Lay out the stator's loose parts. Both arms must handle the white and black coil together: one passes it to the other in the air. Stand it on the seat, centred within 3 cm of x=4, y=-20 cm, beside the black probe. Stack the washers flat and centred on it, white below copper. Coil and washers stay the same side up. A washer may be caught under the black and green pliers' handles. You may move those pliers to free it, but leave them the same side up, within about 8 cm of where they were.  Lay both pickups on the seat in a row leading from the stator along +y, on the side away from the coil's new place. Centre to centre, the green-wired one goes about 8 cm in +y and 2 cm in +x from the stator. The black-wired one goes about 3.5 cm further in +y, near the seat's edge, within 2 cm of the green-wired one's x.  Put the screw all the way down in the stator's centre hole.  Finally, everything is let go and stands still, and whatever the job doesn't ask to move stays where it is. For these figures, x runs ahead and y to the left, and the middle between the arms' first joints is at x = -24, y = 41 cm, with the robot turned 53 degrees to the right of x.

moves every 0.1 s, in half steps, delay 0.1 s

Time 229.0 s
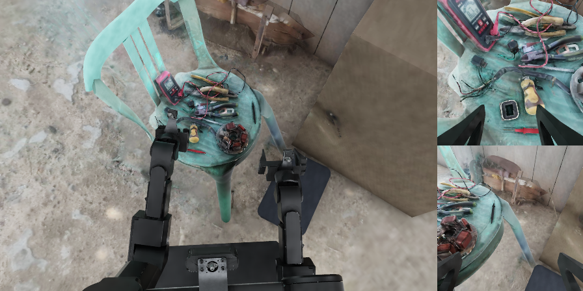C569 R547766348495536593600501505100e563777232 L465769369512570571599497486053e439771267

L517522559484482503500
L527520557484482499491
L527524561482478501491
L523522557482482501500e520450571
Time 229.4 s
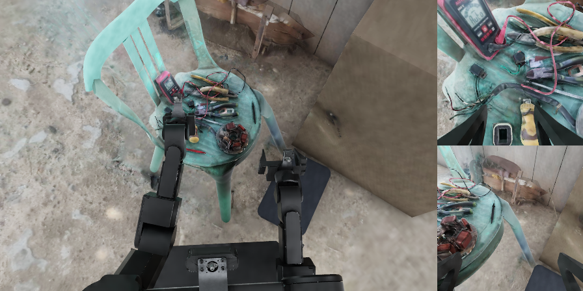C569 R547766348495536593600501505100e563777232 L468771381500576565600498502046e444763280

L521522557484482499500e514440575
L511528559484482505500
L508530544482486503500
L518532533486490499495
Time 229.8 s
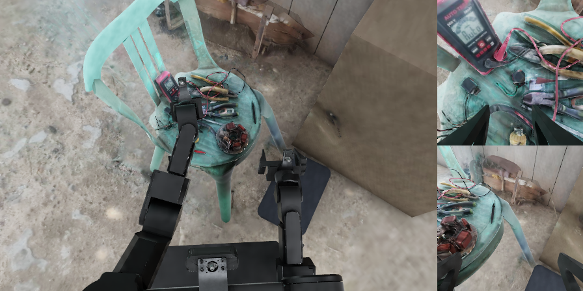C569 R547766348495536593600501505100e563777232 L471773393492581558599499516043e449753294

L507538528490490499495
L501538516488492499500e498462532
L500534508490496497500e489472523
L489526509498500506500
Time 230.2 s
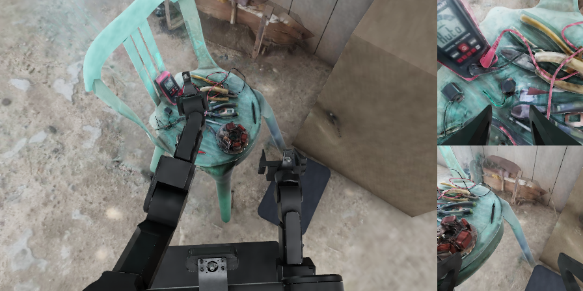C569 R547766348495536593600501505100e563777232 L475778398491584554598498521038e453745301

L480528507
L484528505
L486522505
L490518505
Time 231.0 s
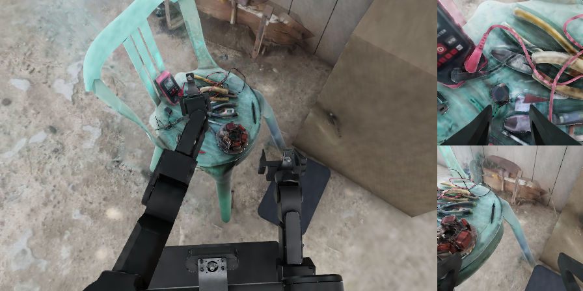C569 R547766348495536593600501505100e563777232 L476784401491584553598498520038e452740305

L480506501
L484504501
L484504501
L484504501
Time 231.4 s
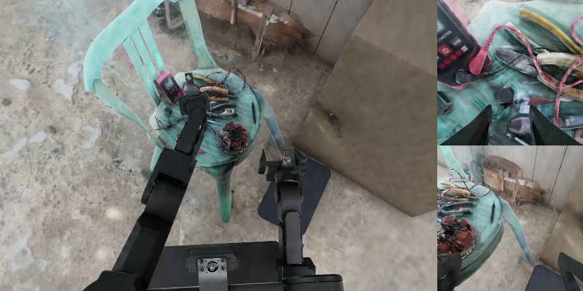C569 R547766348495536593600501505100e563777232 L475784401490584553598499521038e452739305

L486502501
L492500500
L498500500
hold
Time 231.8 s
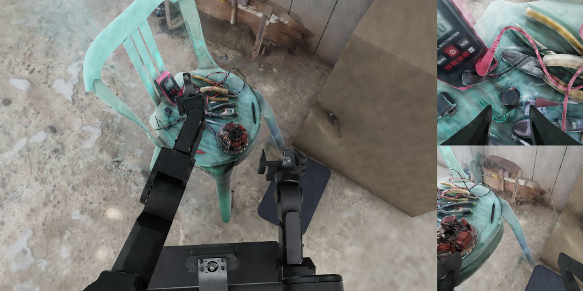C569 R547766348495536593600501505100e563777232 L473785402489585552598500522038e451739306

hold
L500512506504502498500
L497524510506504496500
L494530504502504496500
L490528501500502496500
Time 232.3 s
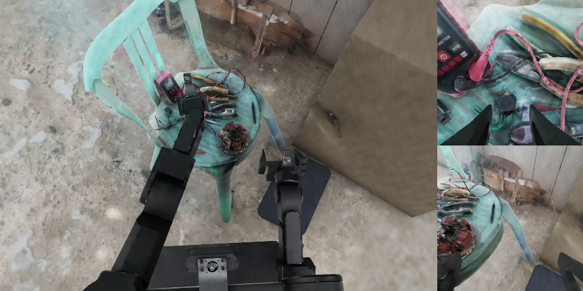C569 R547766348495536593600501505100e563777232 L473787403491583555598497519038e451739306

L492522504
L496520502
L498516504
L504516506
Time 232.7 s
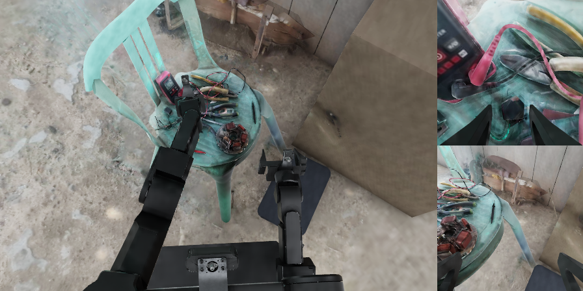C569 R547766348495536593600501505100e563777232 L471791404492582556598496519038e450738306

L508518502
L510514497
L518508495
L522504495
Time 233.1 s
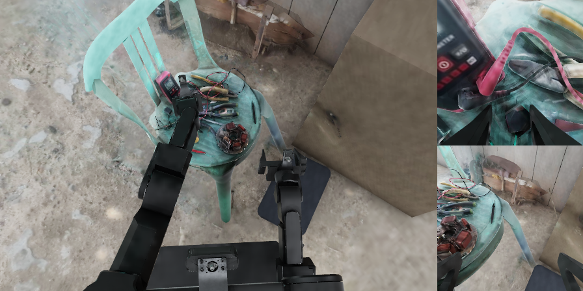C569 R547766348495536593600501505100e563777232 L469793406491583556598497520038e450735308

L522500497
L522498497
L522498497
L518500499
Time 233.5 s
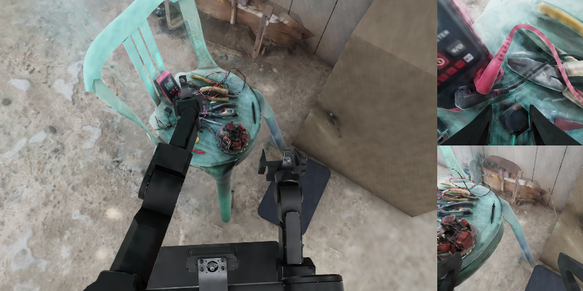C569 R547766348495536593600501505100e563777232 L470793405491583555598497520038e450735308

L508500498
hold
hold
hold
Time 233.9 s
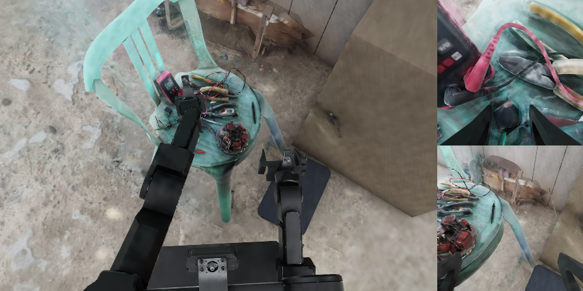C569 R547766348495536593600501505100e563777232 L471793405492583556598496519038e451735308

hold
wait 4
L498502500502500500462
L500502500502500500462
L500506496500500500478
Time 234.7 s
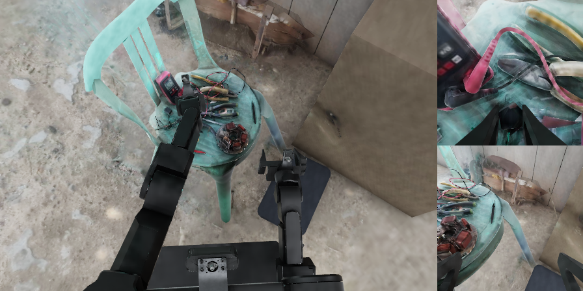C569 R547766348495536593600501505100e563777232 L472792406493582557598496519024e451735308

L498508496498500500478
L498506498500500500478
L501460490
L503414482
L502420502510502501490
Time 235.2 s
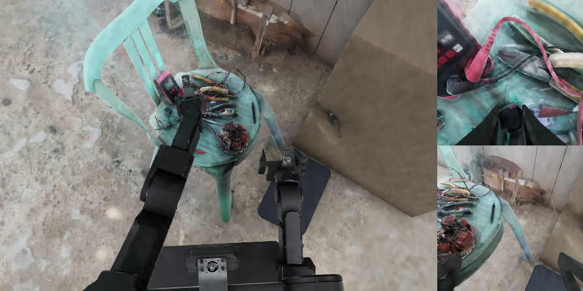C569 R547766348495536593600501505100e563777232 L473790402493585552598496520024e451737307

L497446518514502501490
L493478514506500502490
L491488510
L492488508
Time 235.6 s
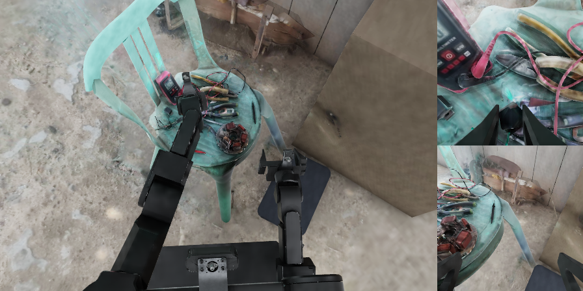C569 R547766348495536593600501505100e563777232 L474783402494583555598494518024e449741304

L492488508
L492488508
L492490506
L494494504
hold
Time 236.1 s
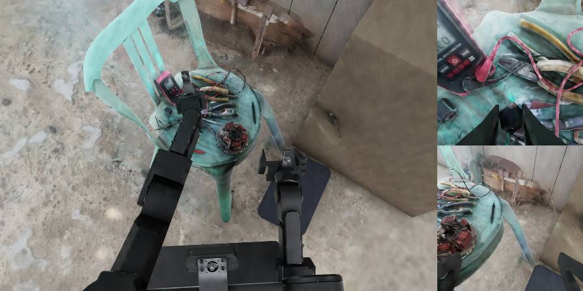C569 R547766348495536593600501505100e563777232 L473782403493583556598495519024e449741305

hold
hold
L511496485500516500490
L520492467500532500490
L520494455504536498490
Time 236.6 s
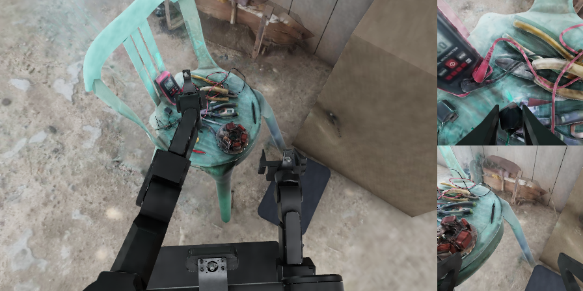C569 R547766348495536593600501505100e563777232 L474780402497583556599496511024e447742304

L523506447500536498490
L529498451500536498490
L530488458502536498490e453520476
L528490455502538496490e453514480
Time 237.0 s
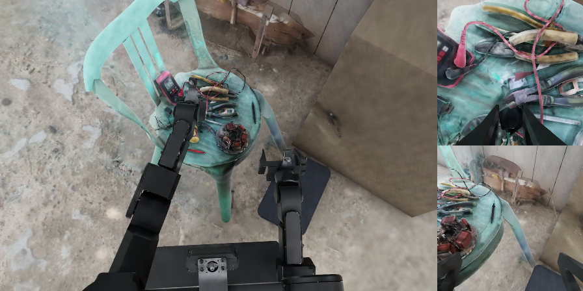C569 R547766348495536593600501505100e563777232 L478779393512583555599496484024e438749297

L518498453502538500490
L523506447500536498490
L529506447498538498490
L529506447498538498490
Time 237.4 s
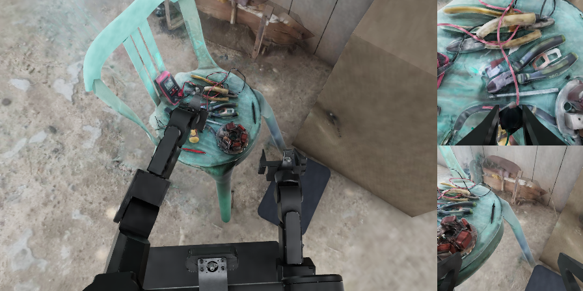C569 R547766348495536593600501505100e563777232 L483777385527582550590496457024e430751294

L525506451500536500490
L525512449498536500490
L525516447498536498490
L523516449498536498490
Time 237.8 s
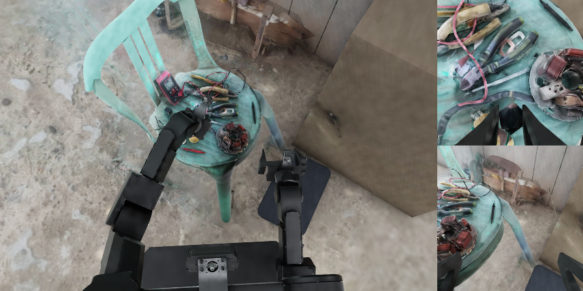C569 R547766348495536593600501505100e563777232 L488777376540582541575497434024e425751293

L523520449498536500490
L525520449496536500490
L527518449496536498490
L520520455498536500490
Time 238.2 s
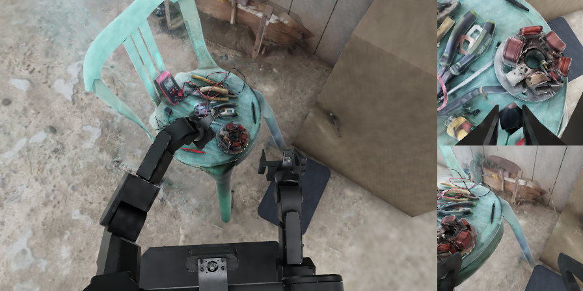C569 R547766348495536593600501505100e563777232 L493779366549582529554497416024e422750292

L518522455498536500490
L514524465498528500490
L513522473498524500490
L507516484496514500490
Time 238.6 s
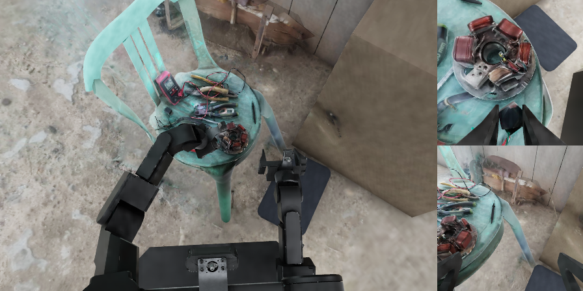C569 R547766348495536593600501505100e563777232 L498783357554582516531498405024e420749293

L500522496
L502524498
L500530496
L502528492496502500490
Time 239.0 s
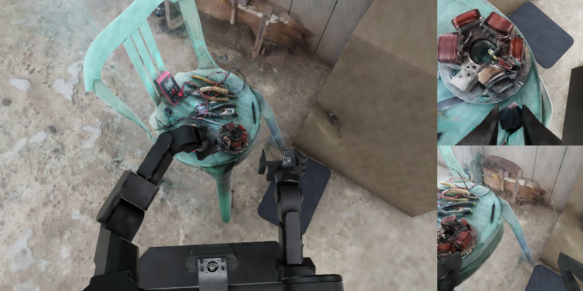C569 R547766348495536593600501505100e563777232 L498786357555582514528497404024e421748293

L504524492
L504524492
L506522492
L506524492
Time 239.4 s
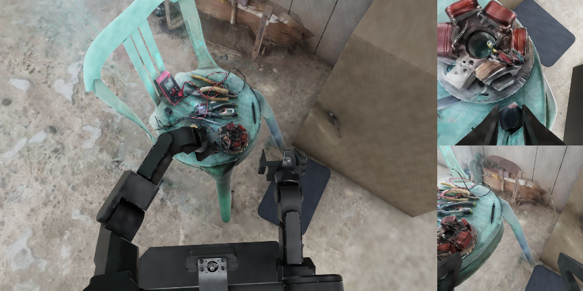C569 R547766348495536593600501505100e563777232 L497789357555583513528497404024e421748294

L508522492
L506516492
L509510490
L511508491
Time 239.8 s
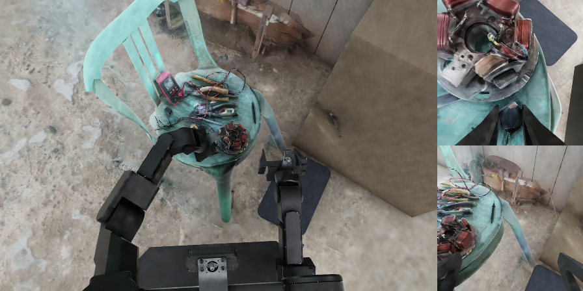C569 R547766348495536593600501505100e563777232 L497791357554583513528497404024e421748294

L511506491
L511506491498502498518
L511506491498502498518
L510506493498502498516
L508506492
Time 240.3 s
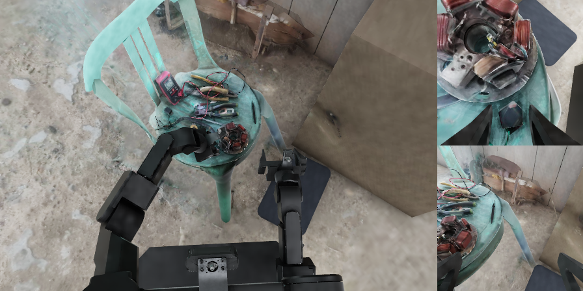C569 R547766348495536593600501505100e563777232 L497791357555583513527497404039e421748294

L506506494
L502504496
hold
hold
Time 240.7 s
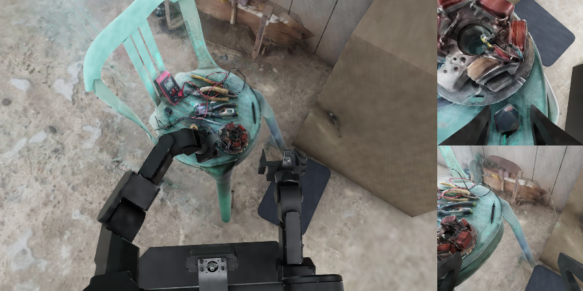C569 R547766348495536593600501505100e563777232 L498792356555583512527496404040e421749293

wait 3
L498478498
L496456496
L496438502504498498500
L487434509506496498500
L471450521504488500500
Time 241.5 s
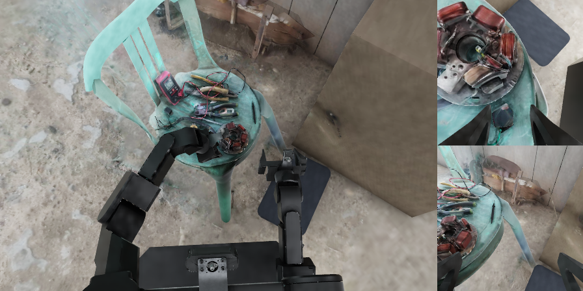C569 R547766348495536593600501505100e563777232 L499786354554583510526495404040e421749293

L456462534504480504500
L442472543504472508500
L435474551504466508500
L431476554505464510500
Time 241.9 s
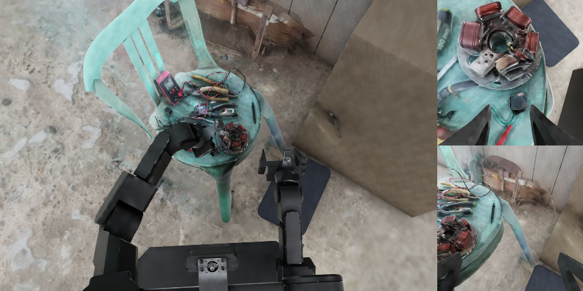C569 R547766348495536593600501505100e563777232 L493782360549585518541496409040e419749292

L429476554503464512500
L433474551503464512500
L433474555505462512500
L433468557505464510500e483474517
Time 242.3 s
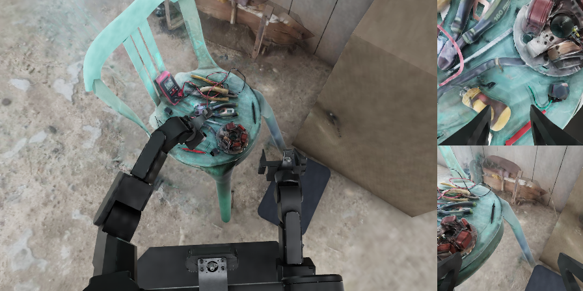C569 R547766348495536593600501505100e563777232 L481782368534590529564500423040e418748292

L435466557503464510500e485468521
L427470558503464514500
L427482552501464514500
L431486550499464512500
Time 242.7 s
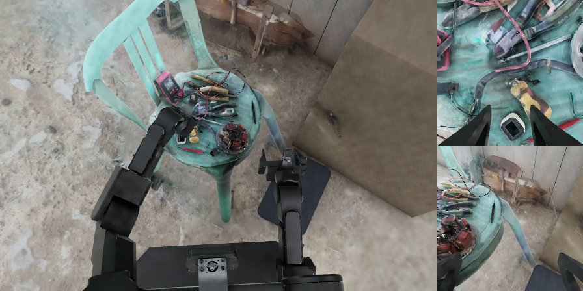C569 R547766348495536593600501505100e563777232 L470779378518591537581507442040e417745295

L435480553501462512500
L443476553501464510500
L455478550502470508500
L468484534502482504500
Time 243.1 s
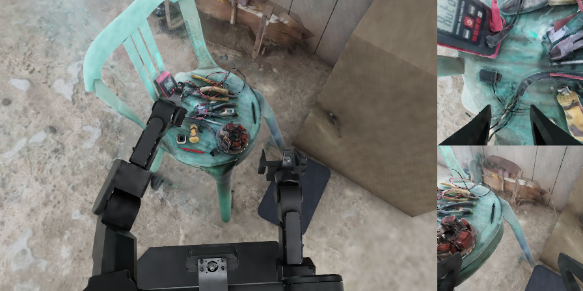C569 R547766348495536593600501505100e563777232 L457778387500592539592515464040e419741299

L477494527500488502500e499472520
L475502527500486502500e503474520
L479496523502492504500
L487500517
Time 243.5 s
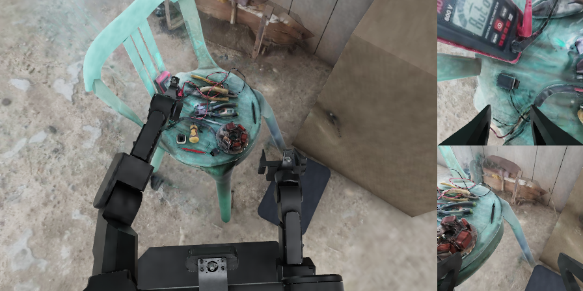C569 R547766348495536593600501505100e563777232 L453780391494593537595517473040e420737302

L495506514
L495508512
L495504512500498502500
L497500514
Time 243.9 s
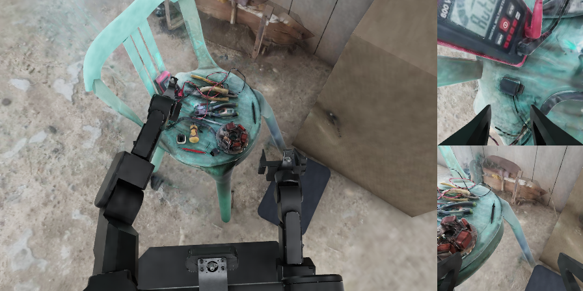C569 R547766348495536593600501505100e563777232 L452784392494592537595517474040e421737303

L497498516
L495496516
L493496514
L495492512
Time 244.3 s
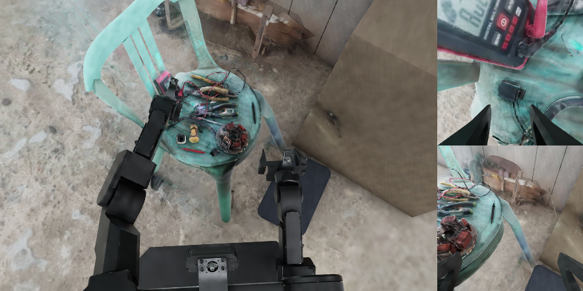C569 R547766348495536593600501505100e563777232 L451787393493593537595517474040e423737304

L499484512
L499480512
L499480512
L499480512
L499480512
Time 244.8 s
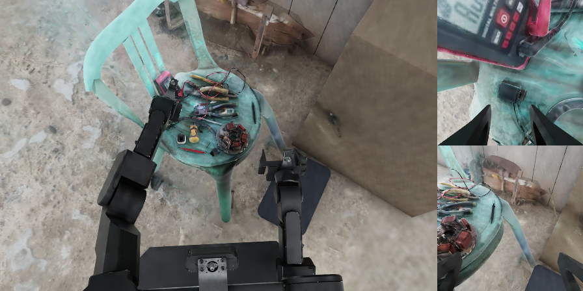C569 R547766348495536593600501505100e563777232 L451787393493593537595517475040e423736304

L499484510
L500494504
hold
hold
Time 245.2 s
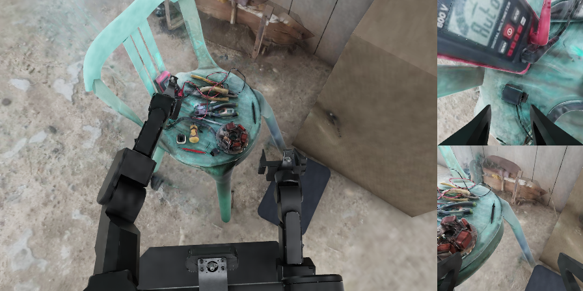C569 R547766348495536593600501505100e563777232 L451785395493592538595518475040e423735305

hold
L500512504
L500522506
L498526504
L496520504
L496512506
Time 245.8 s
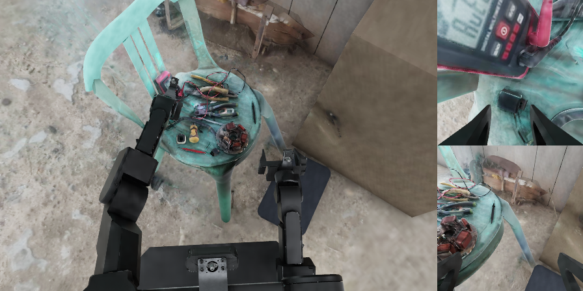C569 R547766348495536593600501505100e563777232 L451789396493592538595518475040e425735305

L496510506
L498510506
L498512504
L496512504
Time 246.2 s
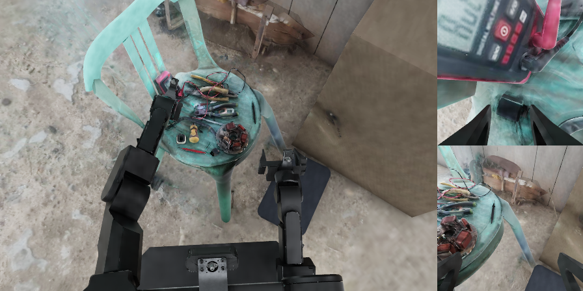C569 R547766348495536593600501505100e563777232 L451792397493592538595518475040e426734306

L498504502
L498500502
hold
hold
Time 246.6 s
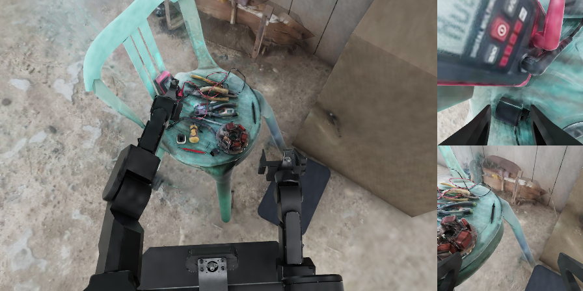C569 R547766348495536593600501505100e563777232 L451793397493592538595518475040e427734307

hold
hold
hold
L498498500502498500460
L498500500502498500460
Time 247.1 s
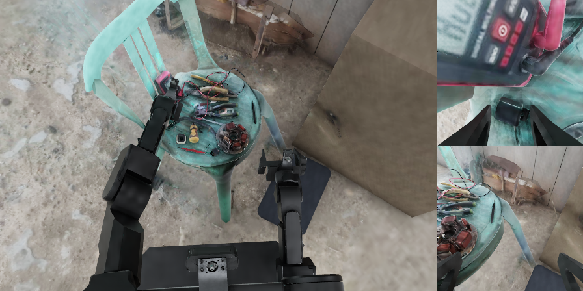C569 R547766348495536593600501505100e563777232 L451793397493592538595518475034e427734307

L500504496500500498474
L498504498500500500474
L498504498500498500474
L497458490
L495414482
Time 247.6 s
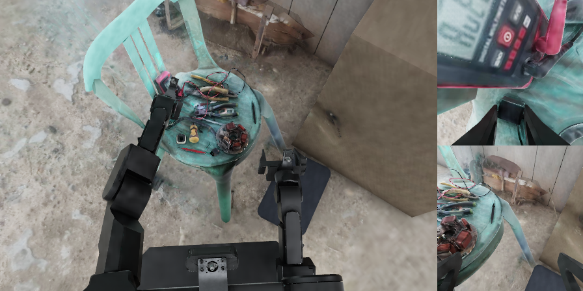C569 R547766348495536593600501505100e563777232 L451791397492592537595518476027e427734307

L496422498508504496490
L493460510508502496490
L496494502
L496498502
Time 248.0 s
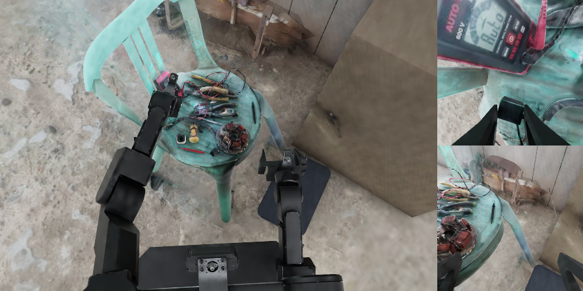C569 R547766348495536593600501505100e563777232 L451781395492592539595519474027e423735305

L496498502
L496498502
L494498500
L496500500
L494498502
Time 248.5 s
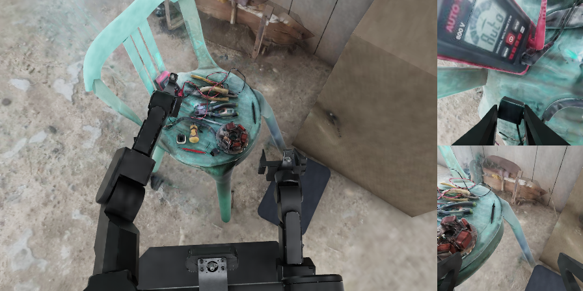C569 R547766348495536593600501505100e563777232 L451781395493592539595518475027e422735305

L494498500
L494502500
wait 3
L519496477500504500490
L538492454500510500490
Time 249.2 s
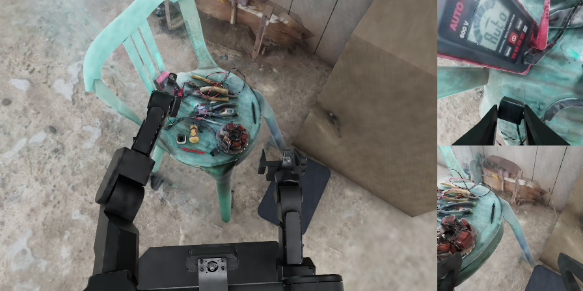C569 R547766348495536593600501505100e563777232 L451781395493592538595518475027e422735304

L557490443504516500490
L561492439504516500490
L559486443504518502490
L557484445504518500490
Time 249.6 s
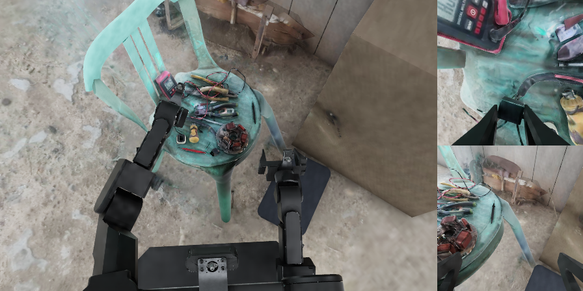C569 R547766348495536593600501505100e563777232 L459780384496593538593517468027e420742299

L555490443504516500490
L555498439504516502490
L557502437504516502490e493516484
L559504439502516500490e493510488
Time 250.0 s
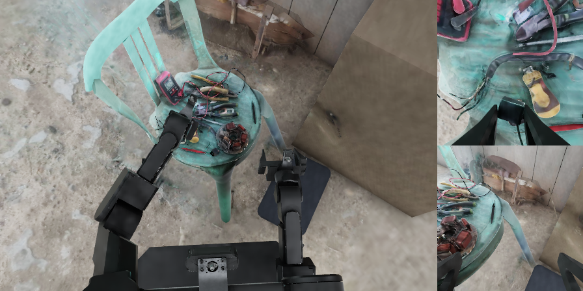C569 R547766348495536593600501505100e563777232 L469779373500592539590517460027e419747294

L555504439502518502490
L557508437502516500490
L558516433502516500490
L559514435502516500490
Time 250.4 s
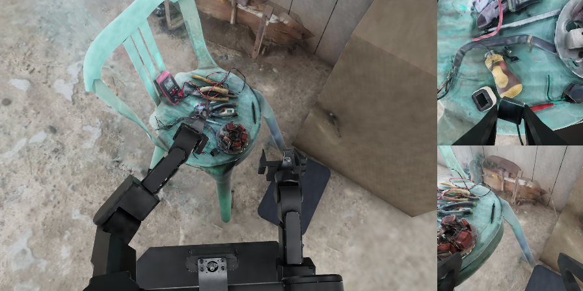C569 R547766348495536593600501505100e563777232 L477781362503592539586518452027e419750291

L557510443502514500490e504506496
L550512455502512498490e502498502
L540516464502514500490
L517508483502506500490
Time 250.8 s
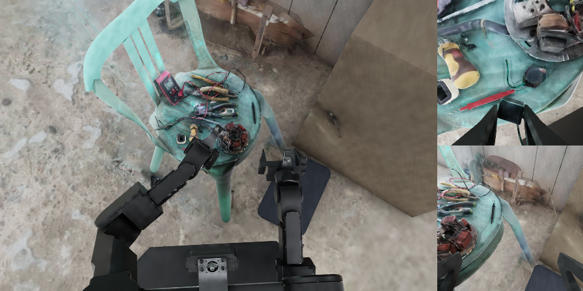C569 R547766348495536593600501505100e563777232 L486784352505592538582518446027e420752289

L509518488
L509528488e496496502
L505534486e494494504
L498528492498504504490
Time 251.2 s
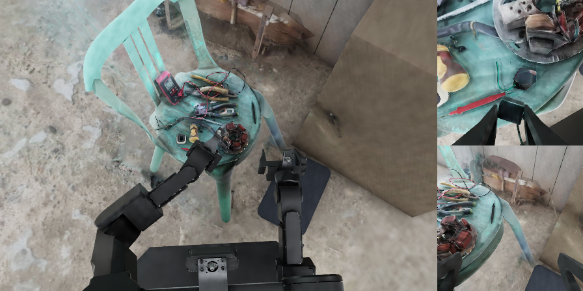C569 R547766348495536593600501505100e563777232 L488787351508592539582517445027e420752289

L498516500
L502514500
L502516496
L504520496e499490510
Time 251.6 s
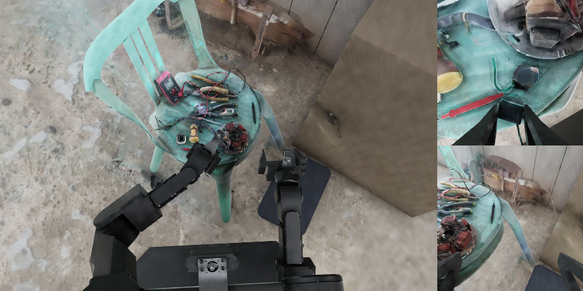C569 R547766348495536593600501505100e563777232 L488790351507592539582517445027e419752289

L504520494e497488512
L496512500502502506490
L496508500
L496508500
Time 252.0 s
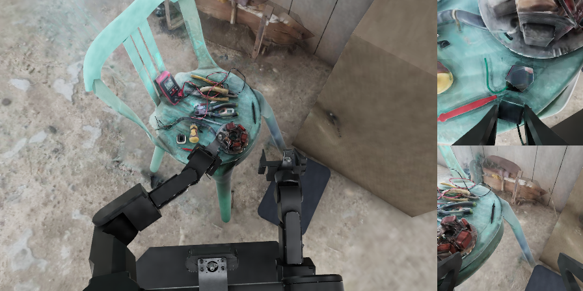C569 R547766348495536593600501505100e563777232 L489792350508592539581516444027e419751290

L496508500
L496508500500500504520
L496508500500500504520
L496508498498500502518
L502504496
